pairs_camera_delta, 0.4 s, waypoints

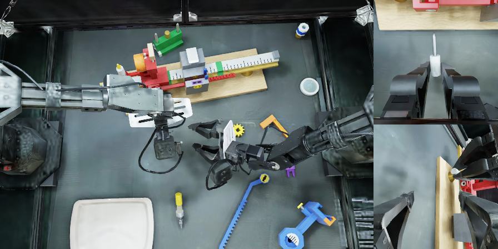R 21 33 811, -87 -20 45, -14 -77 -62, 62. L -63 -22 824, 0 13 99, 98 -19 2, 11. Camera 885, 0 -27 -96

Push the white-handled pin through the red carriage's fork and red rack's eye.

R: position x=+0 y=+0 z=+0 grip=+1 | L: position x=-9 y=-8 z=+18 rotation rx=-0.4 ry=-1.7 rz=+0.5 grip=-11
